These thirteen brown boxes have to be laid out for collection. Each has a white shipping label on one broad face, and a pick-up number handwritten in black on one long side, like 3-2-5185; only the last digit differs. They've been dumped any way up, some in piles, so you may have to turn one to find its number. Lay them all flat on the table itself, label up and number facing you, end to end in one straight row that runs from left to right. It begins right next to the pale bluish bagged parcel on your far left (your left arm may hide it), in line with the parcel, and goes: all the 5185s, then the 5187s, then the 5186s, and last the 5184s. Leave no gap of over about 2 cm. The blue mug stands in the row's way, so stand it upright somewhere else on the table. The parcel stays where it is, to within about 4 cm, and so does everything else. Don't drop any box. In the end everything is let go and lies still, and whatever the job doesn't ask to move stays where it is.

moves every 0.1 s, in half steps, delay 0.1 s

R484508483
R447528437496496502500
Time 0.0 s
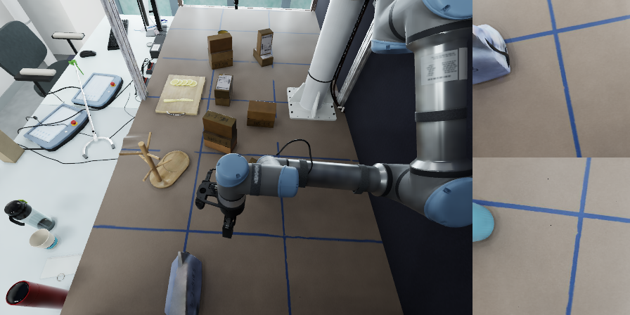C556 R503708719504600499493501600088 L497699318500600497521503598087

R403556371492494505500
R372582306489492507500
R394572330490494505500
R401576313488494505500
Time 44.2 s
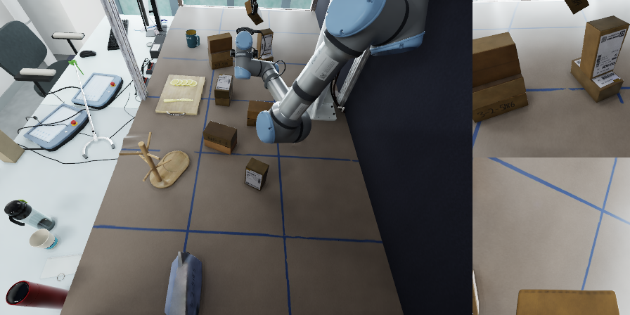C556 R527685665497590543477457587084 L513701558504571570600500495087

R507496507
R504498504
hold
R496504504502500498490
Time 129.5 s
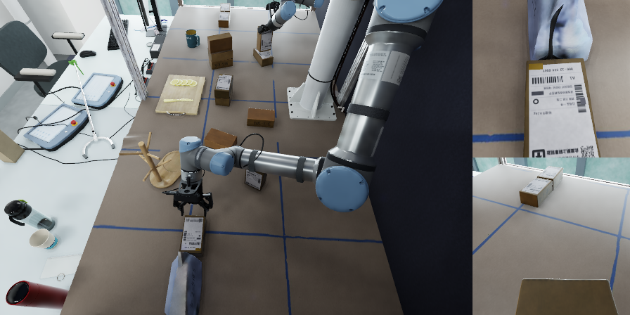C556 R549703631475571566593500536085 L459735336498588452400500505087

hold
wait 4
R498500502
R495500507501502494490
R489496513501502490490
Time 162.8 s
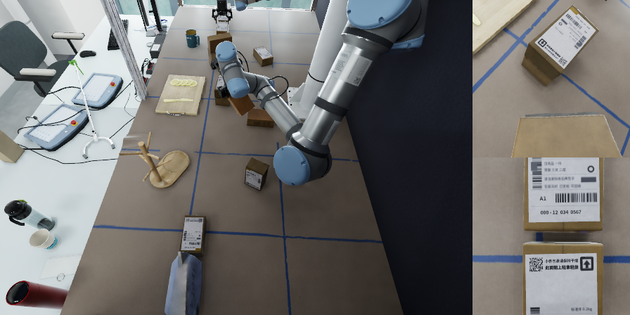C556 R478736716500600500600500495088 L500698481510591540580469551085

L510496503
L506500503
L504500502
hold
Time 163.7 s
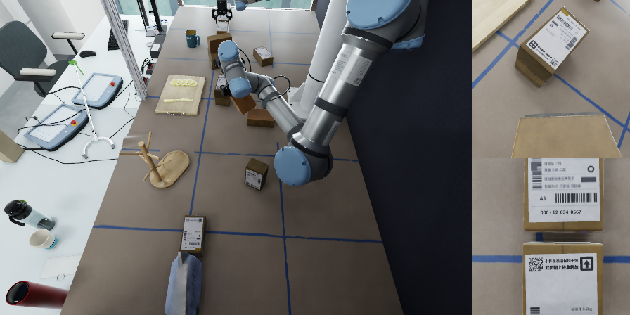C556 R478736716500600500600500495088 L502698483510591541582469548085

L513566633523532526490
L527576670531540533490
L546582700540544538490
L567580722546546540490
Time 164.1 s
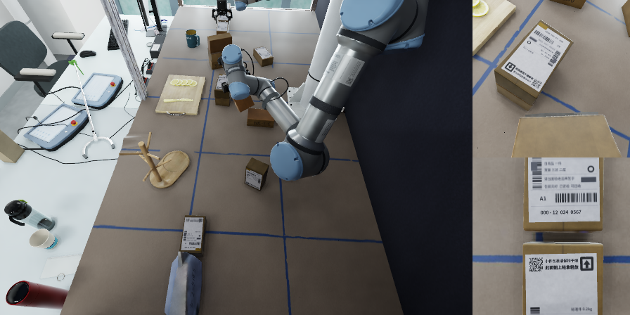C556 R478736716500600500600500495088 L504706500507587549591475532085

L590572736552544541490
L575552683541532530490
L591542682545530530490
L602530677547526527490
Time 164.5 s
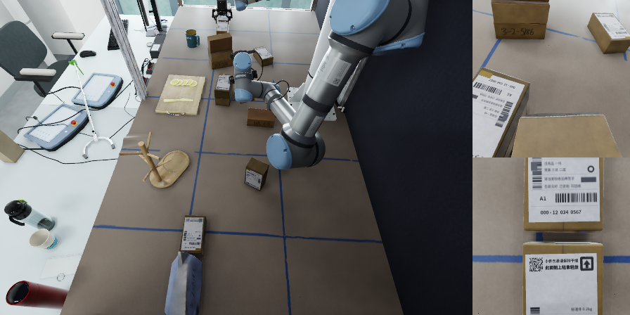C556 R478736716500600500600500495088 L513715525504577564598485512085

L617524679553524527490
L626514672553522525490
L622506653550518521490
L607500624544514516490
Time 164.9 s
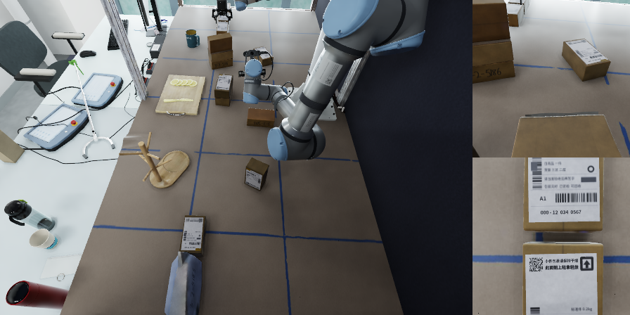C556 R478736716500600500600500495088 L528717546504562578600495499085

L581496590533508511490
L554496557521504506490
L529498533512502503490
L514500517506500501490
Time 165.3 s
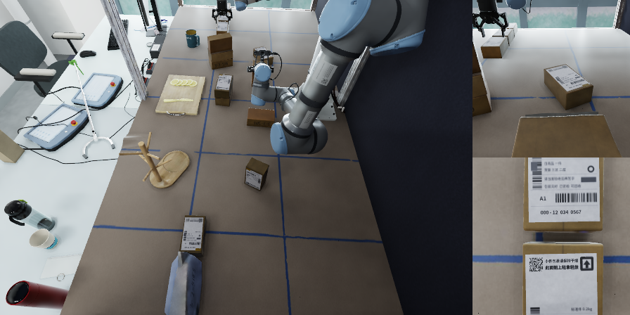C556 R478736716500600500600500495088 L537717556505551586600499495085

L505500510
L500500504
hold
hold
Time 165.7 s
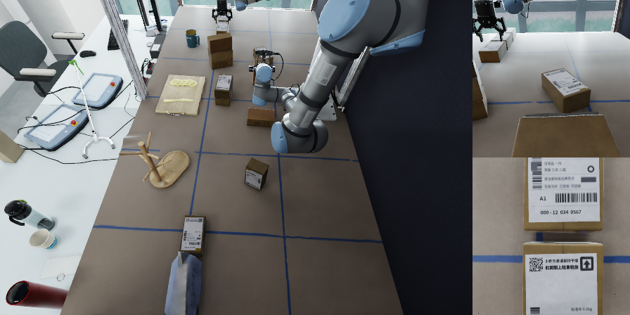C556 R478736716500600500600500495088 L538717557505550586600500495085

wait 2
L498512500
L498524500
L500532500
L500534500
L502534500
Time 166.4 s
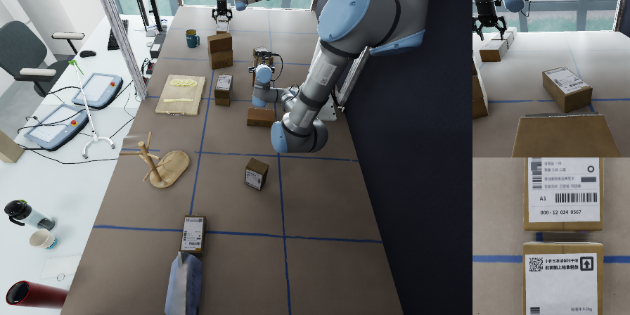C556 R478736716500600500600500495088 L538719558504550586600500495085

L502530500
L502526500
L500518500
L500512500
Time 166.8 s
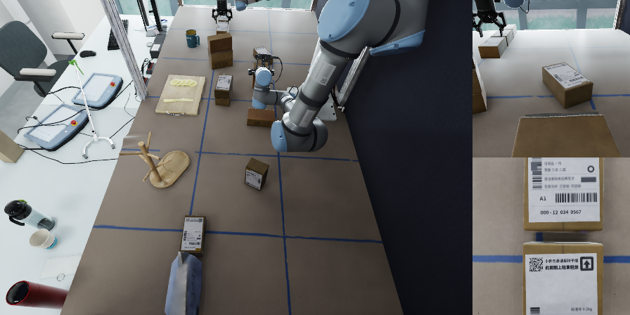C556 R478736716500600500600500495088 L538723558504550586600500495085

L500506500500502500514
L502502498
hold
hold
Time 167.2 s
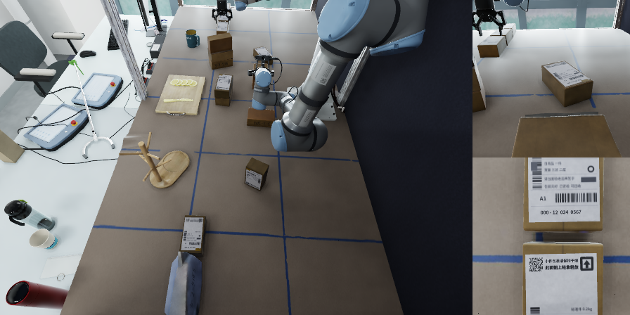C556 R478736716500600500600500495088 L538724558505550586600500495085

L499492486
L496486476
L495480466
L494478460
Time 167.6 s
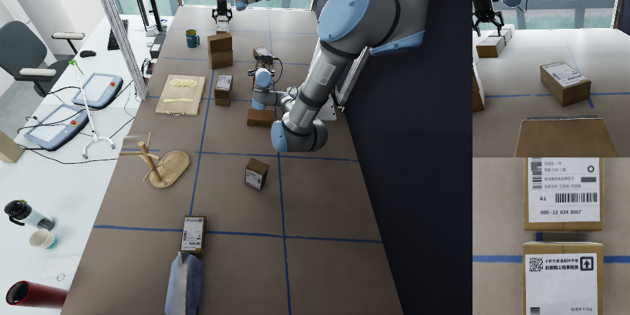C556 R478736716500600500600500495088 L538723556505550586600500494088

L496476458
L496476456
L496478462
L497472466
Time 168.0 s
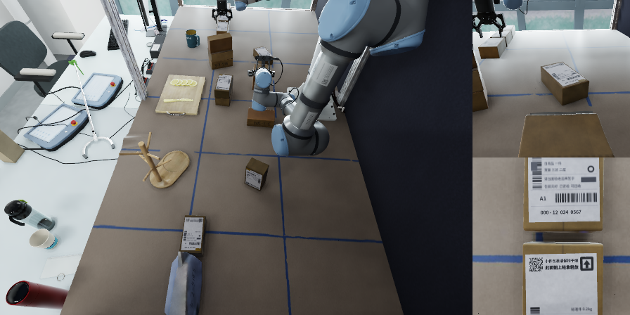C556 R478736716500600500600500495088 L538721552505550586600500494088

L497468472
L498462476
L498468482
L497476488
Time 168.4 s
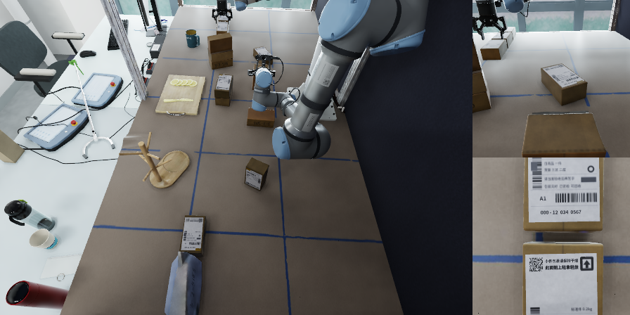C556 R478736716500600500600500495088 L538716548505550586600500494088

L497486492
L497492494
L498496496
L498498496
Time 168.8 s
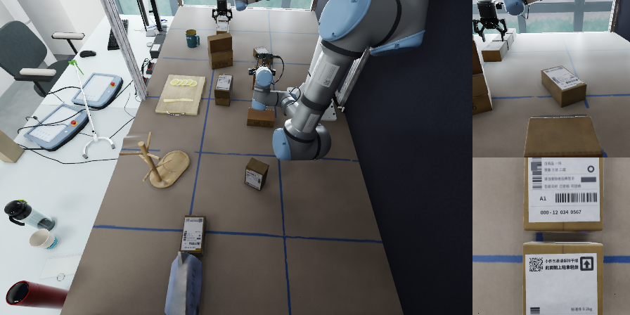C556 R478736716500600500600500495088 L537715548505550586600500494088

hold
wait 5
L497488470
L492456400
L492420336
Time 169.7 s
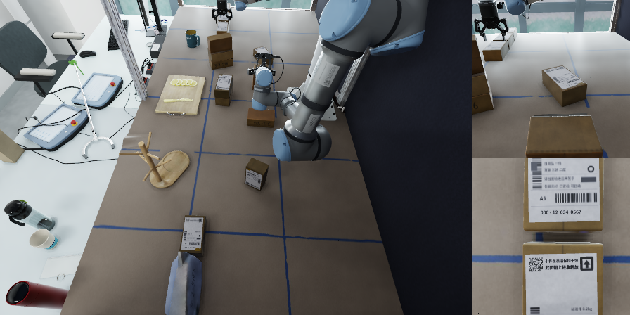C556 R478736716500600500600500495088 L537714545505550586600500495088

L494408320
L498424356
L501446405
L503470449
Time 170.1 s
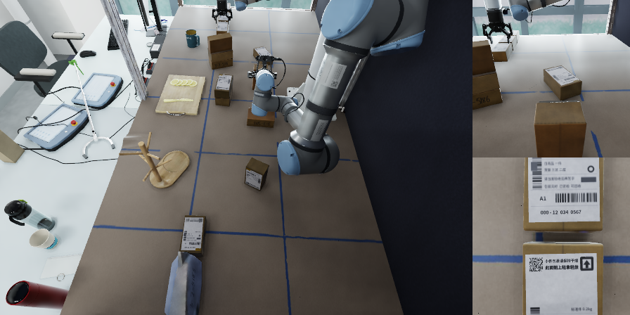C556 R478736716500600500600500495088 L536704526505550586600500495088

L502484476
L503492490
L502496496
hold
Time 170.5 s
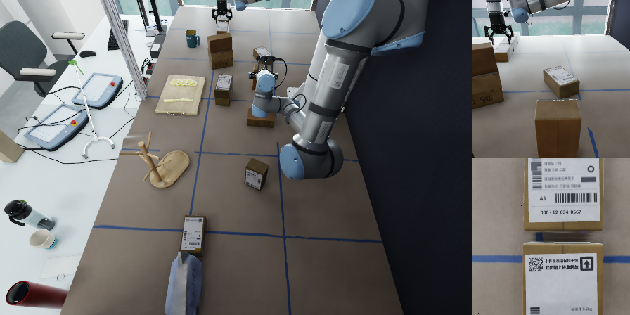C556 R478736716500600500600500495088 L536702523505550586600500495088

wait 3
R501500486498500502500
R503496449497498506500
R511488392493494515500
R527476324486492521500
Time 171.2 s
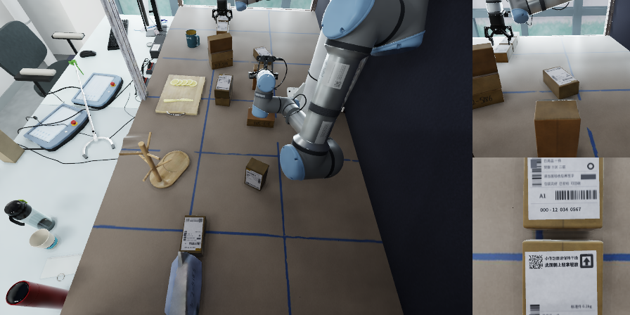C556 R478736714499600499600501495088 L536702523505550586600500495088

R548456260479488528500
R544460297480490524500
R568440258473490527500
R597414229464490526500
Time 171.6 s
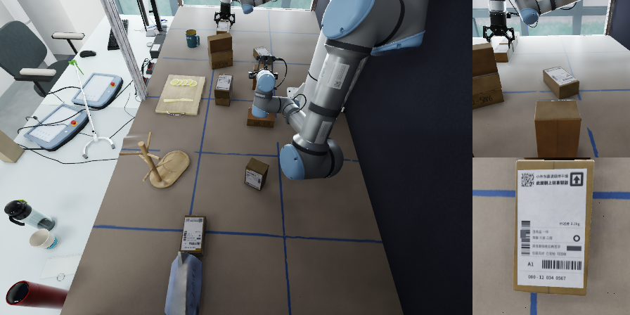C556 R483732688488599492599512499088 L536702523505550586600500495088

R584426278470492519500
R610400254462490518500
R587422322471494513500
R609400302463492512500
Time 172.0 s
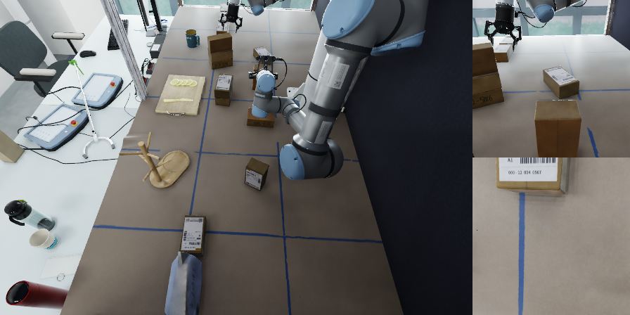C556 R492723662481596479598520501088 L536702523505550586600500495088

R622386299459492510500
R601404341467494507500
R602402351468494505500
R583420387474496503500
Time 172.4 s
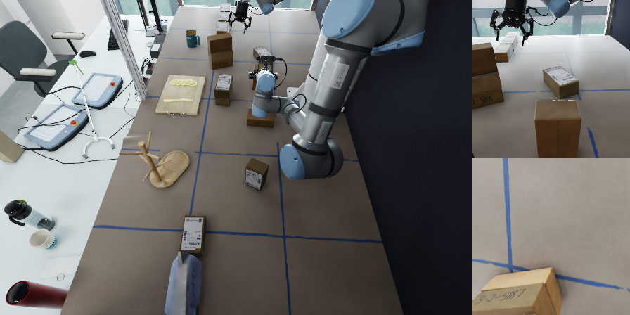C556 R507710638477590463597524500088 L536702523505550586600500495088

R558444422482496502500
R537464452488498499500
R521480474494498501500
R511490487
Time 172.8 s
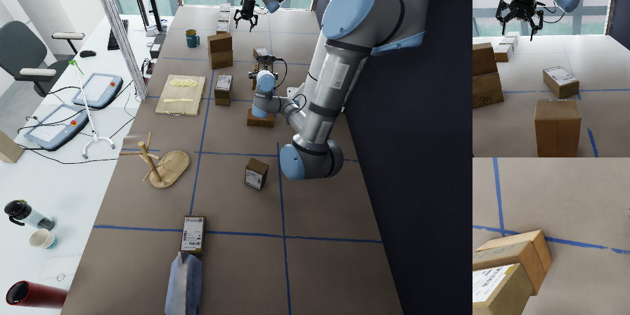C556 R513704629477587456597525500088 L536702523505550586600500495088

R505494493
R504498496
hold
hold
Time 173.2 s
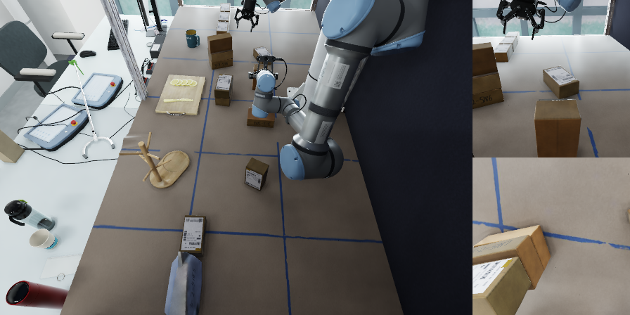C556 R514703628477587456597525500088 L536702523505550586600500495088

hold
R499504492498500498500
R501514466492500499500
R503530425482498498500
R512548380472498497500
R528560334459496494500
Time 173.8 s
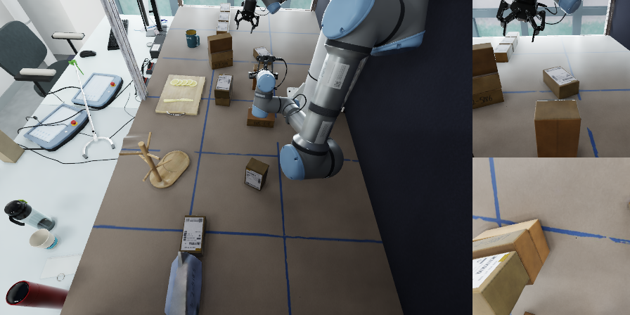C556 R514705622478585452597525499088 L536702523505550586600500495088

R548566300449496489500
R574566275440496482500
R595560269435496474500
R614548275433496469500
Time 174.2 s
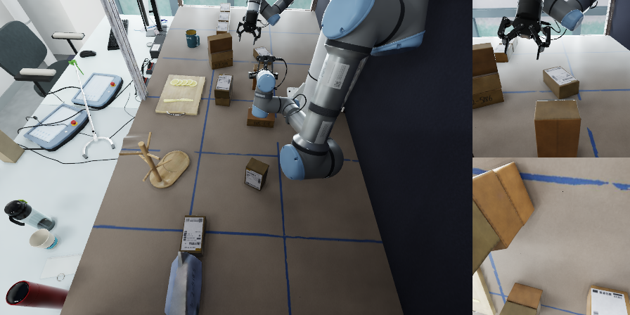C556 R521713598483573434598520496088 L536702523505550586600500495088

R620536299436496466500
R614524332444498467500
R592516376459498474500
R562508421472498481500
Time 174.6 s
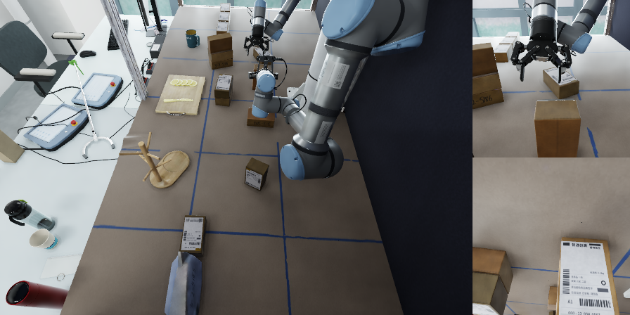C556 R533717576491557419600507494088 L536702523505550586600500495088

R538506456485500489500
R518504478491500495500
R509502489
R504502496
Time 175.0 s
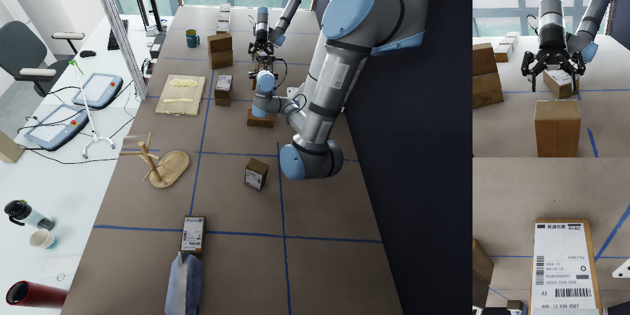C556 R539717569495550414600500494088 L536702523505550586600500495088

hold
hold
hold
hold
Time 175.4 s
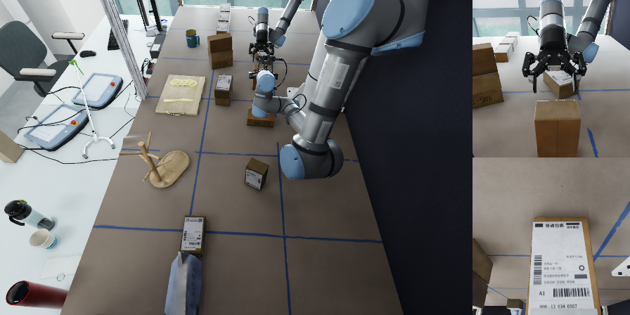C556 R539718569495550413600500494088 L536702523505550586600500495088

hold
R500506496501512506500
R503510492501524514500
R505514489502536520500
R507516489502542524500
R506518481502534520500
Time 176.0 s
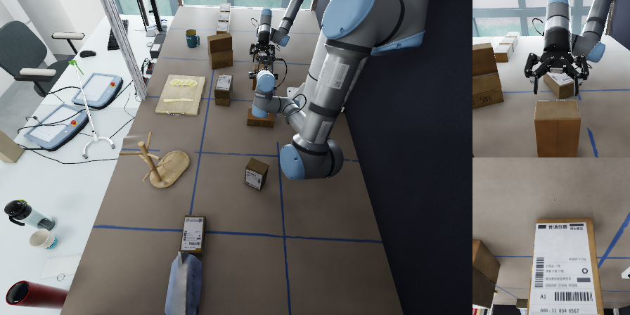C556 R539719567483549415598506484088 L536702523505550586600500495088

R504520476501524514500
R501518474501514508500
R494514479500506504500
R484510483
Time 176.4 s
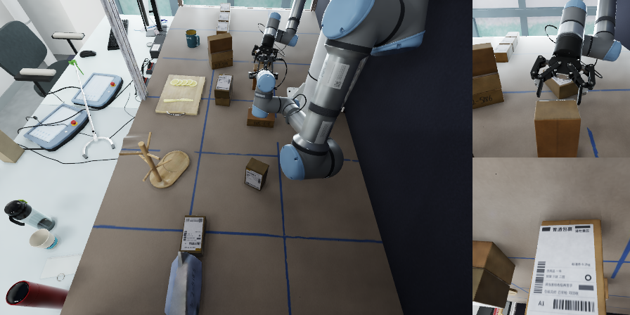C556 R540721565472549417596511474088 L536702523505550586600500495088

R485508487500494498500
R487508489499486494500
R490510485501476488500
R496510480500470482500
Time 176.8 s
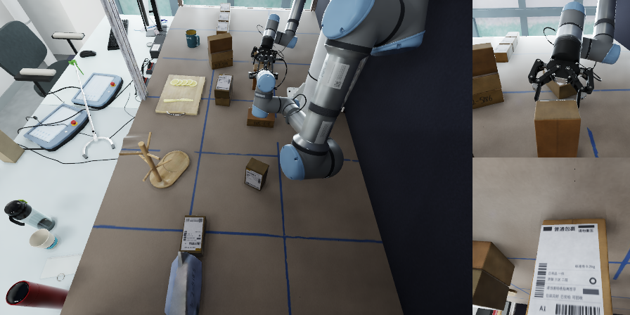C556 R538723563475549416597510477088 L536702523505550586600500495088

R498512478500470482500
R500512476498474484500
R502512476499478488500
R502512478499482490500
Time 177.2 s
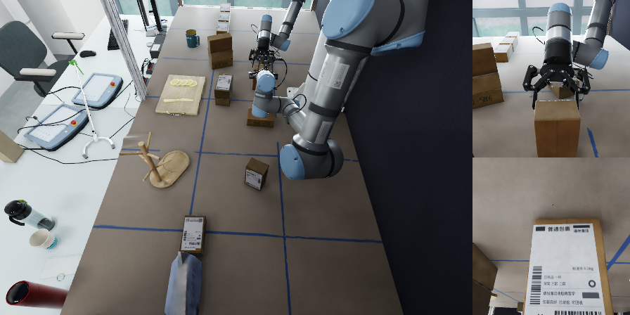C556 R538724560489550414599503489088 L536702523505550586600500495088

R502512478499488492500
R500510480500492496500
R501508486
R499504490
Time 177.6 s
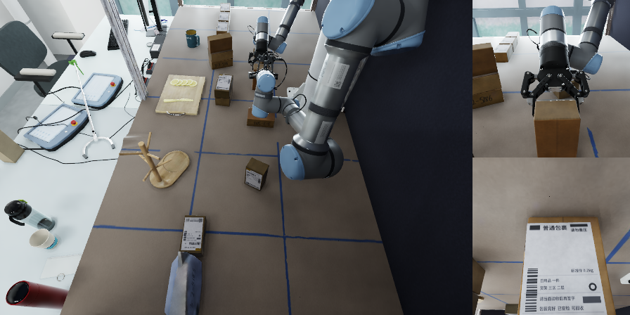C556 R538726557495550414600500494088 L536702523505550586600500495088

R500500496500500500460
R500498498500500500460
R500494500500500500460
R500492500
